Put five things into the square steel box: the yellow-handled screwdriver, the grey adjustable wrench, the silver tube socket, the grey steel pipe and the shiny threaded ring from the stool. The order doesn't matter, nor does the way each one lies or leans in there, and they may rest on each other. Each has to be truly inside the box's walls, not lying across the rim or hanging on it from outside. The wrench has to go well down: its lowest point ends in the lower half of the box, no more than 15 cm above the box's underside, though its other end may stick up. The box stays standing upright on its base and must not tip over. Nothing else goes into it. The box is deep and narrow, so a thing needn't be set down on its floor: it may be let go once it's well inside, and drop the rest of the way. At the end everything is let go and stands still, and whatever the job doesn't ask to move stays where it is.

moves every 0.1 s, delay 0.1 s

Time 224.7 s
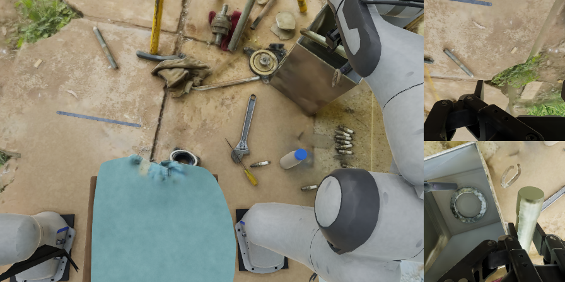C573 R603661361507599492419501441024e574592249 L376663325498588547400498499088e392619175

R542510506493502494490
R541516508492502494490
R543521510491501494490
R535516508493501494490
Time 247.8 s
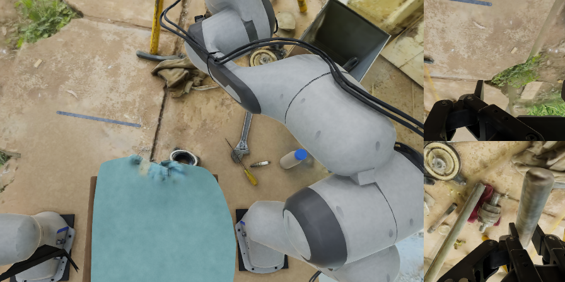C573 R525677384506593537402513483022e562592251 L376663325498588547400498499088e392619175

R546485477497503495490
R551484476496504495490
R543487478496503496490
R544487478496503496490
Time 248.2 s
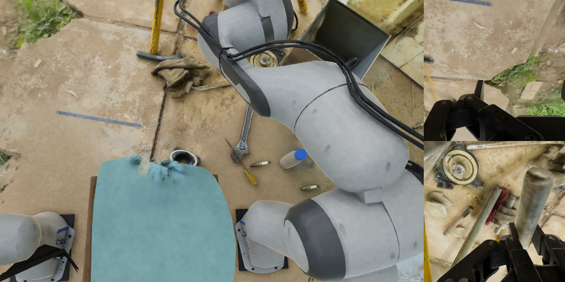C573 R537672382509593535402515486022e562592246 L376663325498588547400498499088e392619175

R545487477496503496490
R550486476496504496490
R541489478496503497490
R542489478496503497490
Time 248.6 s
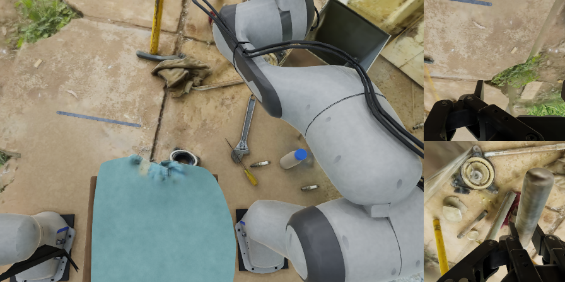C573 R548667380512594533402516488022e563592242 L376663325498588547400498499088e392619175

R543489477495503497490
R548487477495503497490
R540489480496503498490
R541488481495503498490
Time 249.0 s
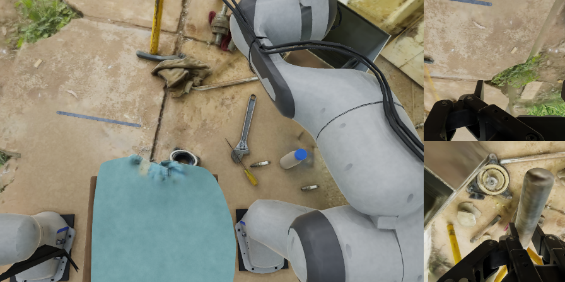C573 R559664378514594530402518491022e563592239 L376663325498588547400498499088e392619175

R542488480495503498490
R547487480494503498490
R539488483495502498490
R541489484495502498490
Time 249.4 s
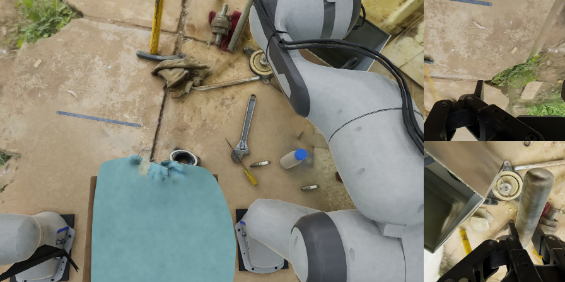C573 R571660375516595527402518493022e564592237 L376663325498588547400498499088e392619175

R542490485494502498490
R547489484493502498490
R540491486494502498490
R542494488494502498490
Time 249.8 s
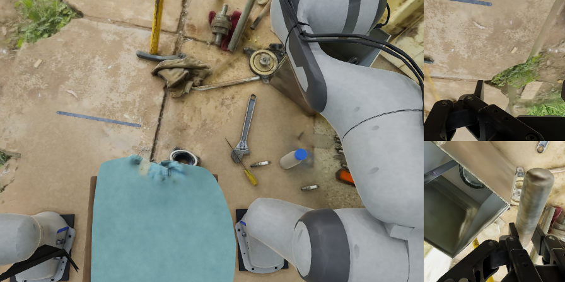C573 R582658373517596524402518494022e565592237 L376663325498588547400498499088e392619175

R544497489493502498490
R550498490492502498490
R543499492492502498490
R545504494491502498490
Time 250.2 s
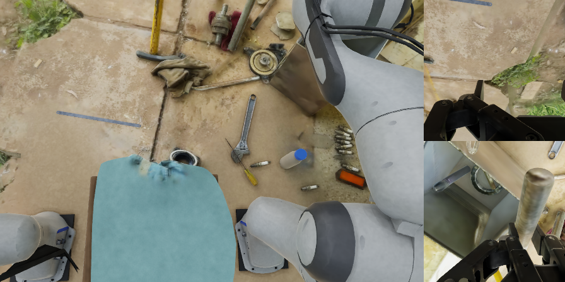C573 R593656372516597520402518496022e566591239 L376663325498588547400498499088e392619175

R546508495490501498490
R551511496489501498490
R543509496491501498490
R541516498490501498490
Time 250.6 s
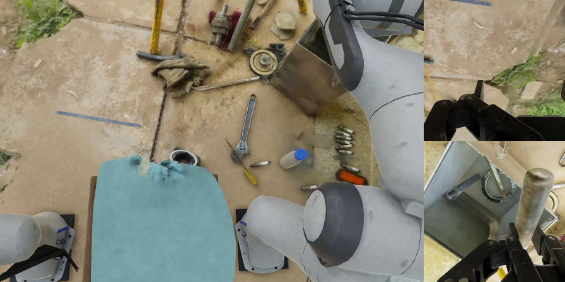C573 R605659372516598514401516496022e569591245 L376663325498588547400498499088e392619175

R538522500489500499490
R540529501488500499490
R533523500490500499490
R529527501490500499490
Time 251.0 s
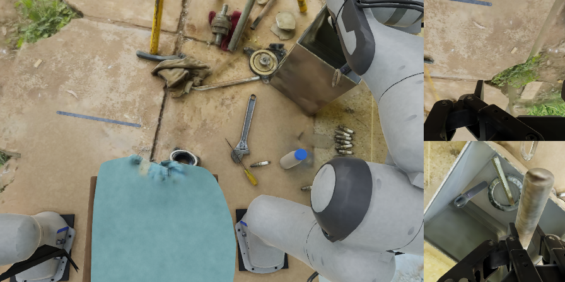C573 R614665374514599508401515496022e573592252 L376663325498588547400498499088e392619175

R525531502489499499490
R524536503488499499490
R521530501490499499490
R520533501490499499490
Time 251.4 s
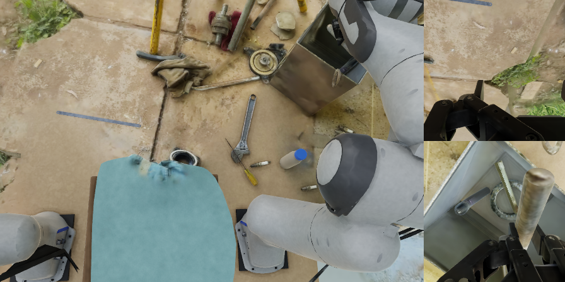C573 R618675376513599501401513494022e577594261 L376663325498588547400498499088e392619175

R519535501490499499490
R518539502489499500490
R516531501491499499490
R515531501491499499490
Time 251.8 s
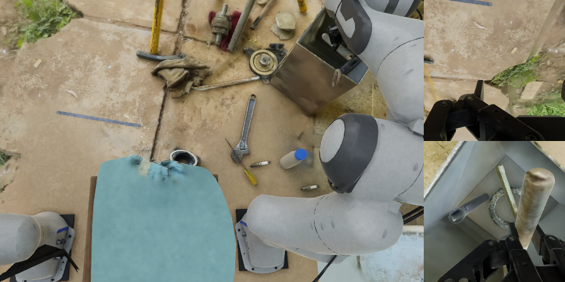C573 R621688379510599493401510493022e580597270 L376663325498588547400498499088e392619175

R514528500492499499490
R513526498492499499490
R513523498493499499490
R513519497493499498490
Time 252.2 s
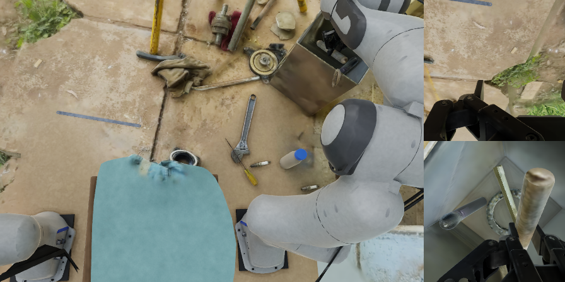C573 R622696380509599489401508492022e583599276 L376663325498588547400498499088e392619175

R512515496494499498490
R511511495495499498490
R510509494495499498490
R510508493495499498490
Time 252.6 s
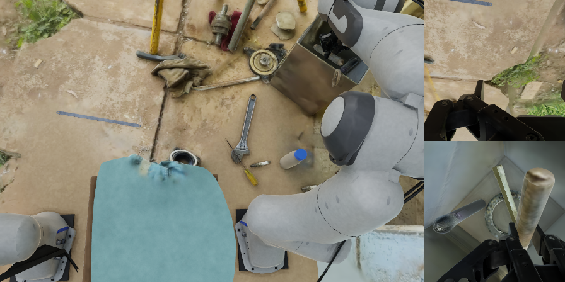C573 R622702381508599486401507492022e584602280 L376663325498588547400498499088e392619175

R510508493495499498490
R510508493495498498490
R510506493496498497490
R510503493496499497535
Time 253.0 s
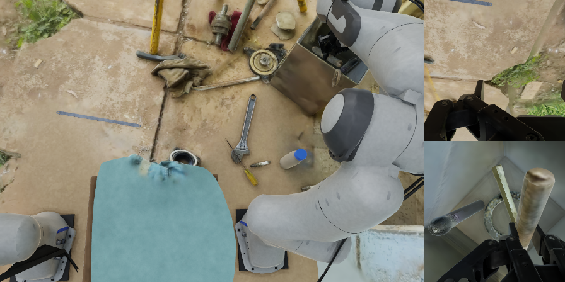C573 R623704382508598484401506492022e585603282 L376663325498588547400498499088e392619175

R509501493497499497535
R509499493497499497534
R509500492497499497525
R508501491496499497517
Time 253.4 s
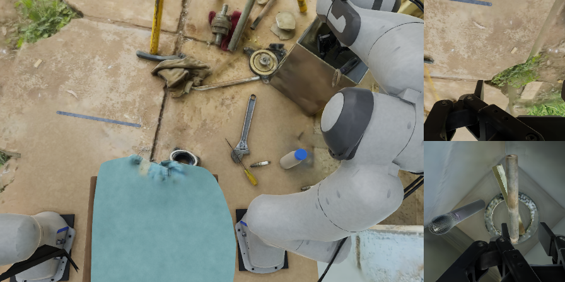C573 R623704382508598484401507491044e585603282 L376663325498588547400498499088e392619175

R508502490496499498509
R506502491496500498500
R504502493
R502502495
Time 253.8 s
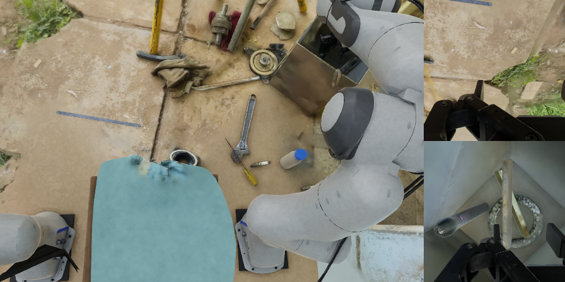C573 R625705381510598482401508490057e585603282 L376663325498588547400498499088e392619175

R501501498
hold
hold
hold
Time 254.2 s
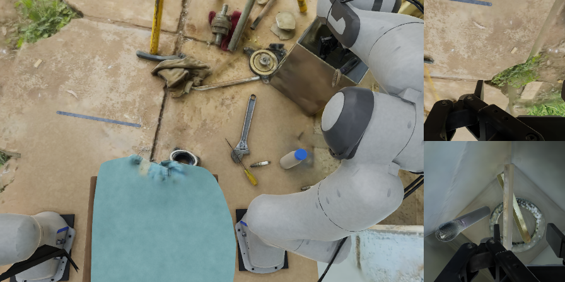C573 R625705380511598481401509490057e585603283 L376663325498588547400498499088e392619175

hold
hold
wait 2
R496488501499499500500
R492475501497498499500
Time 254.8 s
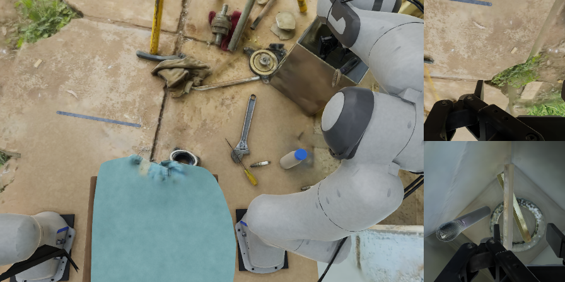C573 R625705380511598481401509491057e585603283 L376663325498588547400498499088e392619175

R486455501495497498500
R480439500494496498500
R472430496492495497500
R467427491491494497500
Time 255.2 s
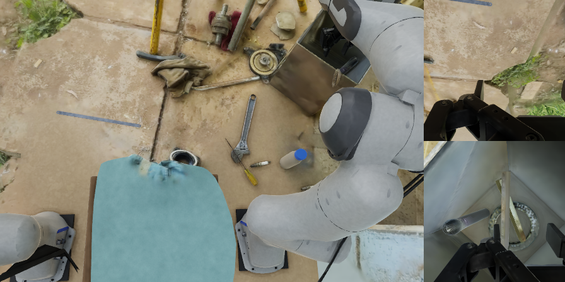C573 R622693379512596475401510488057e584603282 L376663325498588547400498499088e392619175

R464442484492494497500
R463458479492494497500
R469474478494494497500
R469489473494495498500
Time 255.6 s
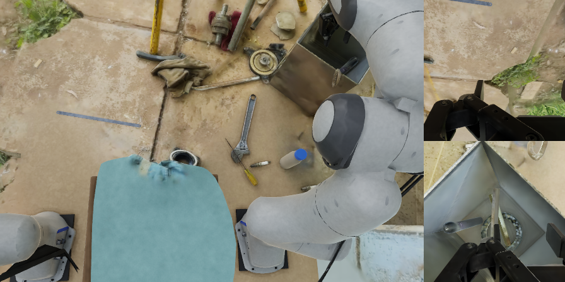C573 R612675375517593468402512483057e580601280 L376663325498588547400498499088e392619175

R468499468495495498500
R465506462494494498500
R472507466496495498500
R472511463497495498500
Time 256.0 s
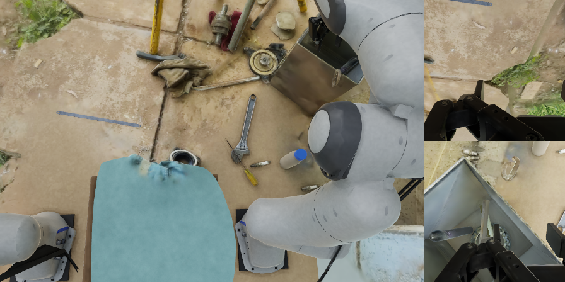C573 R604674368520591463403512478057e577599276 L376663325498588547400498499088e392619175

R473514461497495498500
R471519457497495499500
R476517464498495499500
R477521464499495499500
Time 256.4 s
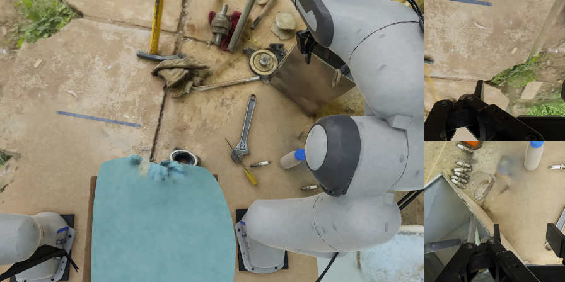C573 R595677358523588457404512473057e574596270 L376663325498588547400498499088e392619175

R477525465500495500500
R476530462500494500500
R479526468501495500500
R480528467501495501500
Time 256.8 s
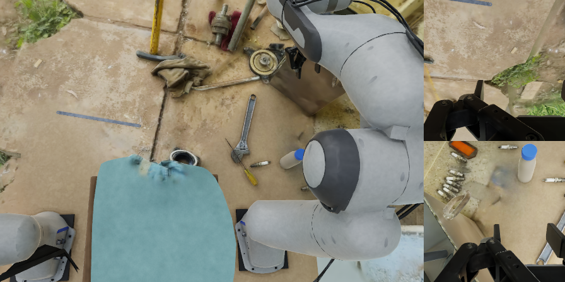C573 R591683350525586455406512469057e572595266 L376663325498588547400498499088e392619175

R480530466501496501500
R479534463501496502500
R481529469502496502500
R481531468502497503500
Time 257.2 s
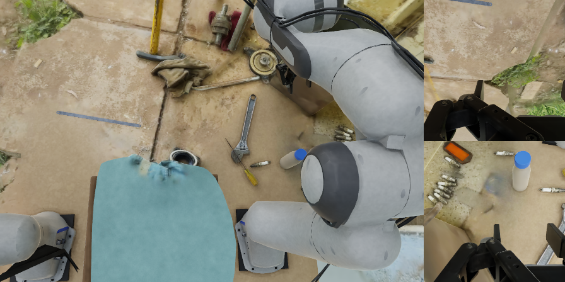C573 R587690342528584453407512465057e570593261 L376663325498588547400498499088e392619175

R481532467502497503500
R479536463502497504500
R481531469502497504500
R480532468502498504500
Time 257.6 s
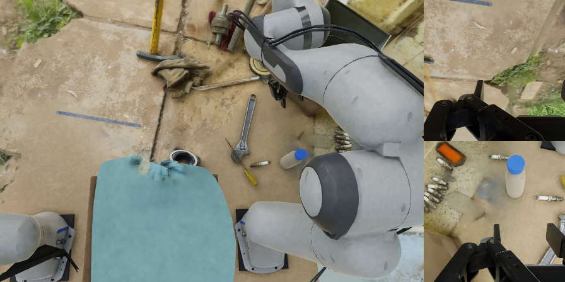C573 R584699333530582452408511462057e569593258 L376663325498588547400498499088e392619175

R480533467502498504500
R479536464502498505500
R482531469502498505500
R482531468502498504500
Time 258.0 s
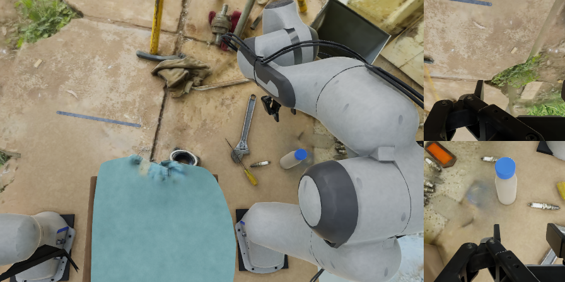C573 R581707325530581450409509459057e568592255 L376663325498588547400498499088e392619175

R481532467502498504500
R480536464502498505500
R482530469503499505500
R482530467503499504500
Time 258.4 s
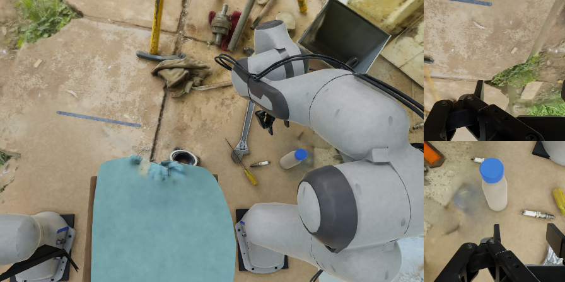C573 R578716317531580449410507456057e568592254 L376663325498588547400498499088e392619175

R482531466503499504500
R480534463503498505500
R482528468503499504500
R482528466503499504500
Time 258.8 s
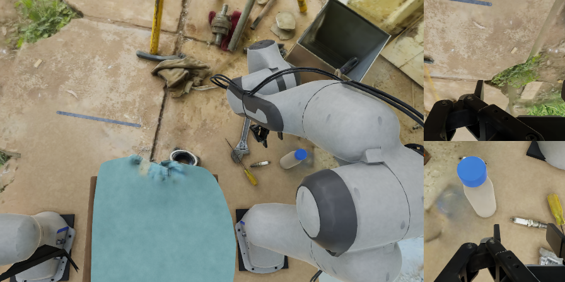C573 R576725309531580449412505454057e567592254 L376663325498588547400498499088e392619175

R482528465503499504500
R481531462503499505500
R483526467503499504500
R483525467503499504500
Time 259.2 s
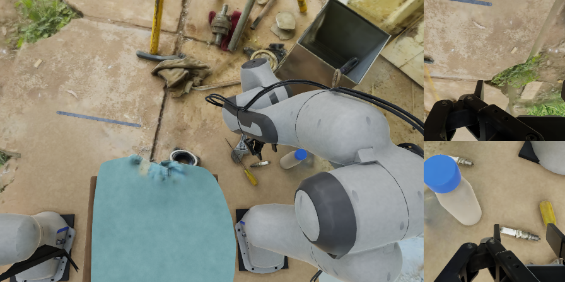C573 R573733300531580448413503451057e567592253 L376663325498588547400498499088e392619175

R483524468503499504500
R483523469503499504500
R484521471503500504500
R486517476504500503500
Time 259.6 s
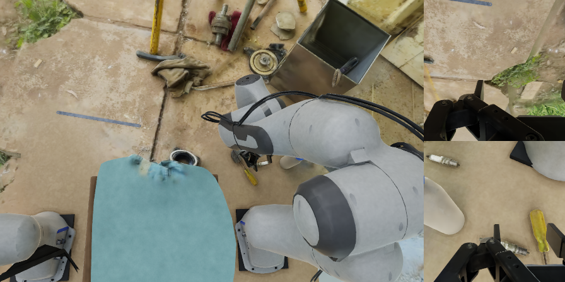C573 R570739292532580448414501449057e566592253 L376663325498588547400498499088e392619175

R488514480504501503500
R489512483504501503500
R489511485503501503500
R490510486503501503500
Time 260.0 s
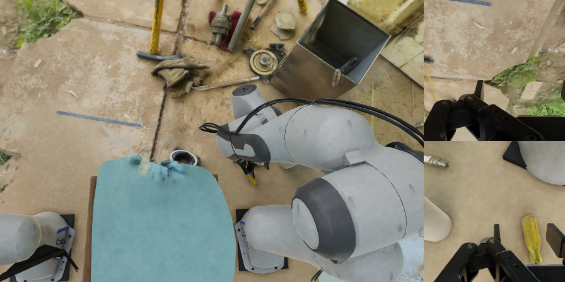C573 R569743287532580449415501448057e565592253 L376663325498588547400498499088e392619175

R489509487503501503500
R489509487503501503500
R489509487503501503500
R490508488503501503500
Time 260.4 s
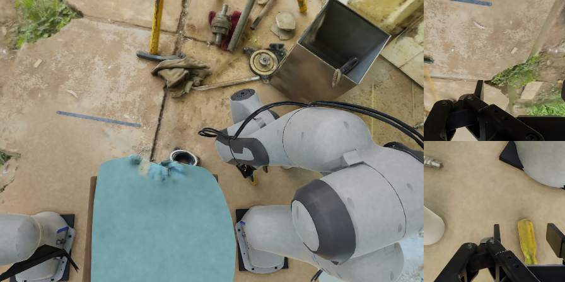C573 R568744284532580449415500447057e565592253 L376663325498588547400498499088e392619175

R491507490503501503500
R492506493503502502500
R493505494503502502500
R493505495503502502500
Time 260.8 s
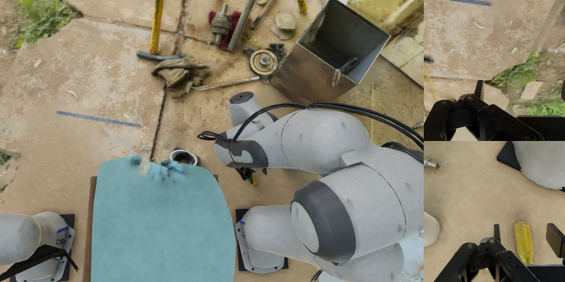C573 R568745283532580449415500447057e565592253 L376663325498588547400498499088e392619175

R493505495503502503500
R494503495503501502500
R497501496
hold
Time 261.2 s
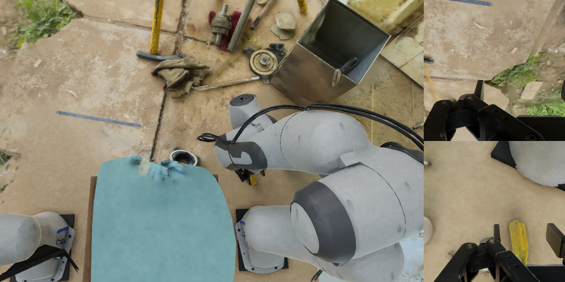C573 R566747282530581450415499448057e565592252 L376663325498588547400498499088e392619175

R501498500
R501498501
R501498501
hold
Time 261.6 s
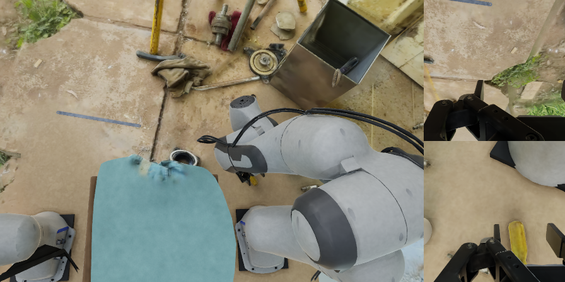C573 R566746281530582451415500448057e565592251 L376663325498588547400498499088e392619175

hold
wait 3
R500508501499498500500
R500515503499497500500
R500521503499497500500
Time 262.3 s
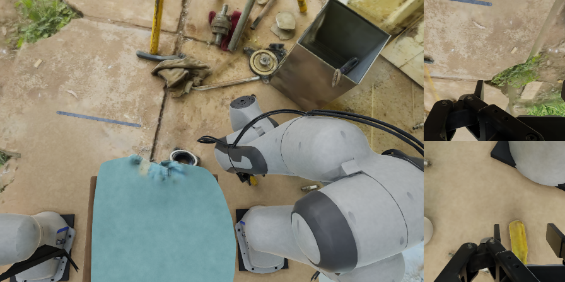C573 R566746282530583452415500448057e565592251 L376663325498588547400498499088e392619175

R502525503499497500500
R503524502
R504523503
R505518504
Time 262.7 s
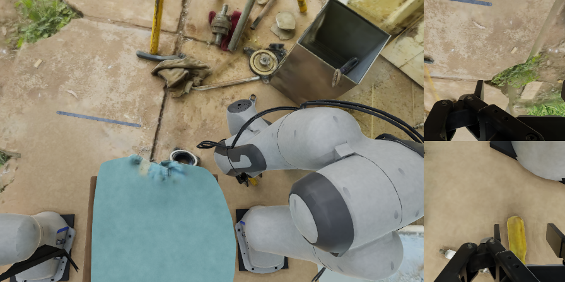C573 R565752281530583453416499445057e565593257 L376663325498588547400498499088e392619175

R505514505
R506510507499501499489
R506507508499501499489
R506506508500501498486
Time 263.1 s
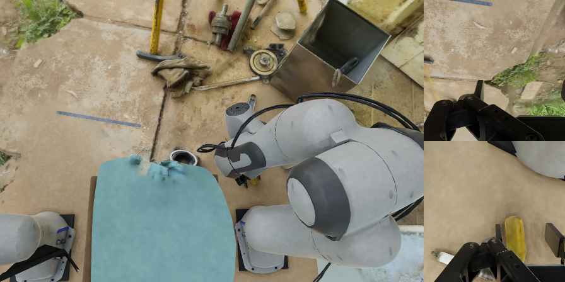C573 R564754280530583452417499445050e565594262 L376663325498588547400498499088e392619175

R507505508500501498494
R507504508500501498491
R505504506
R503503504499500500462
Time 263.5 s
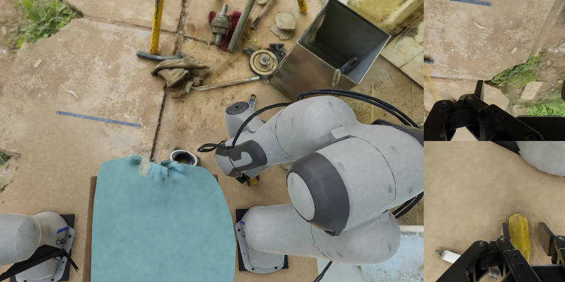C573 R565755282531582453416500445037e565594263 L376663325498588547400498499088e392619175

R501502502499500500465
R500501500500500500468
R500500500500500500478
R500500500500500500479
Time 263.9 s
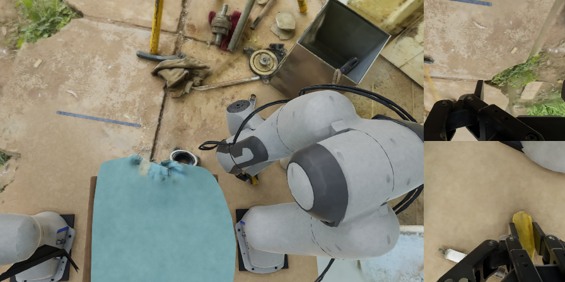C573 R566756282531582452416499446022e565595265 L376663325498588547400498499088e392619175

R500499500500500500479
R500499500500500500479
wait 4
R500492500
R500484500
R500472500
R500460498
R499454497
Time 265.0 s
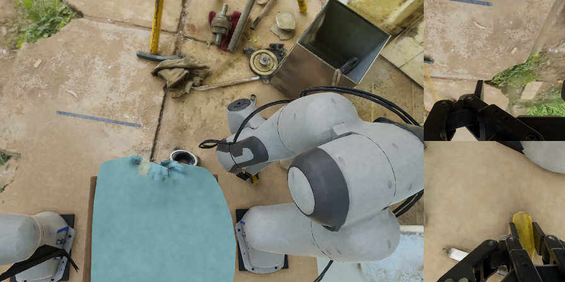C573 R566753283531582451416500446022e565594262 L376663325498588547400498499088e392619175

R497453496
R496459495
R495466493
R495477491
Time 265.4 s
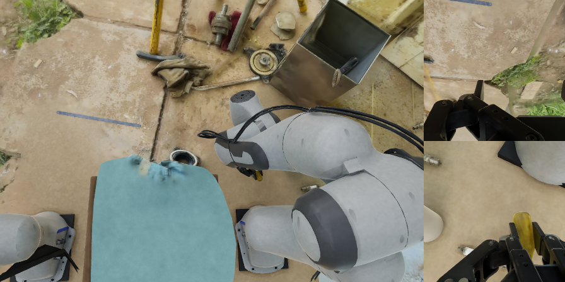C573 R567743285531582452415501447022e565592249 L376663325498588547400498499088e392619175

R495486490
R495492488
R495494488
R494495488
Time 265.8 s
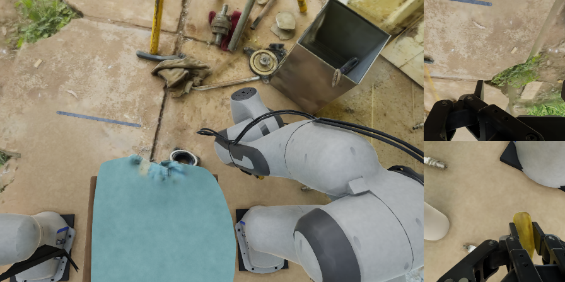C573 R567740285532582453416502446022e565591243 L376663325498588547400498499088e392619175

R494494489
R495495491
R497496494
R499497497
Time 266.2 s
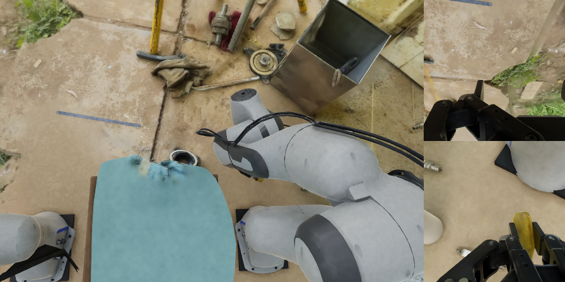C573 R566739283531582451416499446022e565591242 L376663325498588547400498499088e392619175

hold
hold
hold
hold
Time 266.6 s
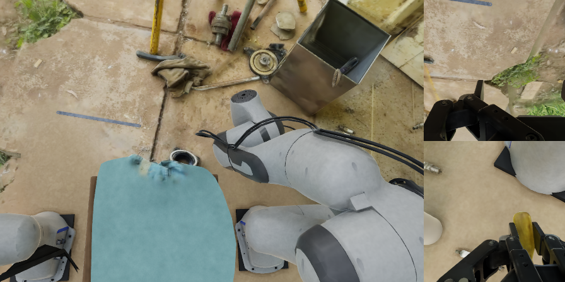C573 R566738282531582452416500445022e565591239 L376663325498588547400498499088e392619175

hold
hold
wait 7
R500501502
R500500502
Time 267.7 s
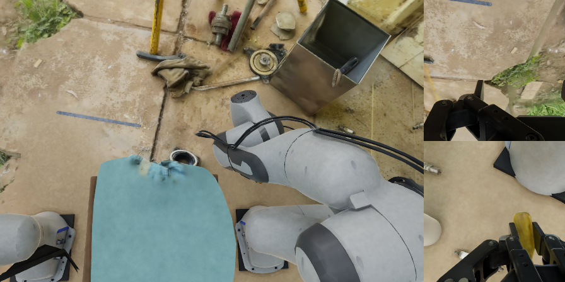C573 R566738282531582452416499445022e565591239 L376663325498588547400498499088e392619175

R500500503
R500500503
hold
hold
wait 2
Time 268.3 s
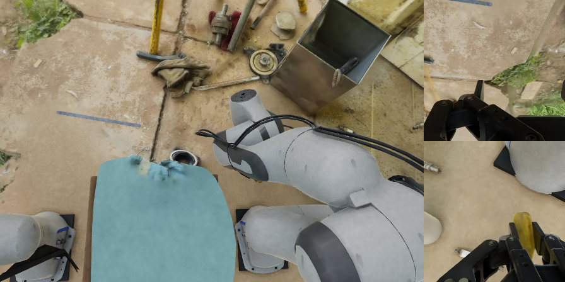C573 R566738283531582452416499446022e565591239 L376663325498588547400498499088e392619175

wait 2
R501489504
R502479507501501500490
R504459513501502501490
R506443517501502502490
R506429520502503503490
R506423521502503504490
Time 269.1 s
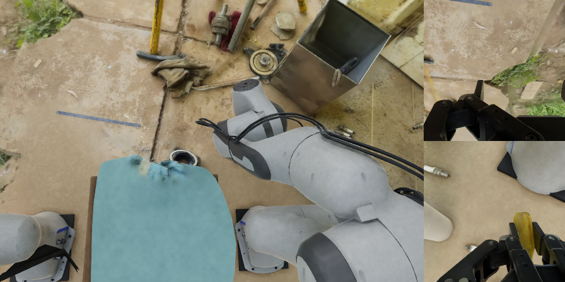C573 R567728287531581451415500447022e566592234 L376663325498588547400498499088e392619175

R505420520503503505490
R505421520503503506490
R506422522503503506490
R508424524502503506490
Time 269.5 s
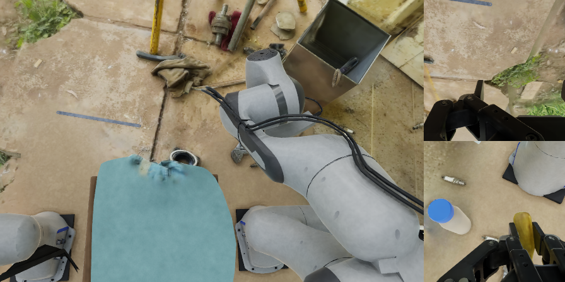C573 R568706294527583452413500451022e567594223 L376663325498588547400498499088e392619175

R511427528502504506490
R514429532503504506490
R519434539503505506490
R523437544503506506490
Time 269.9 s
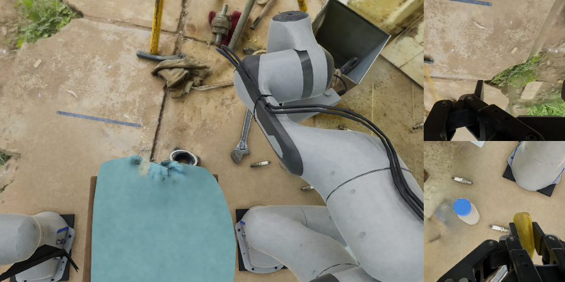C573 R570682304519588456410497456022e568594221 L376663325498588547400498499088e392619175

R529446551503507506490
R533452556503508507490
R535464554502507506490
R534474550502506506490
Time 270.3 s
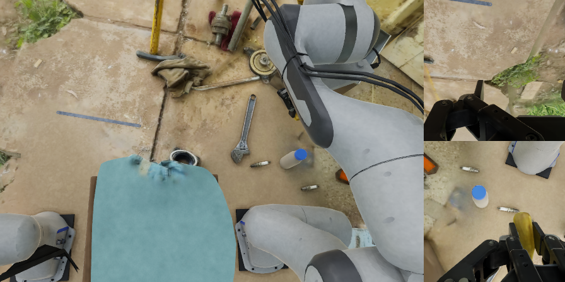C573 R576668317510591460407494463022e569593227 L376663325498588547400498499088e392619175

R531480546501506505490
R522487532500504504490
R522489531500504504490
R523490532501504505490
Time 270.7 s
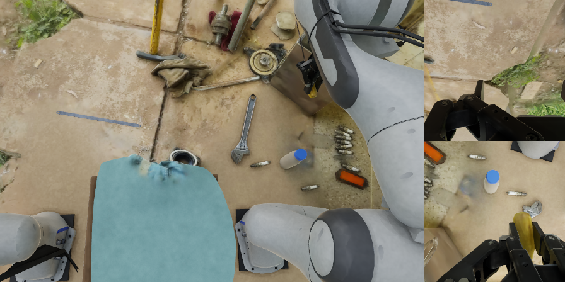C573 R584663330504593463405492469021e571591238 L376663325498588547400498499088e392619175

R527489536503505506490
R521491529502504506490
R524494531503504506490
R525496534503504506490
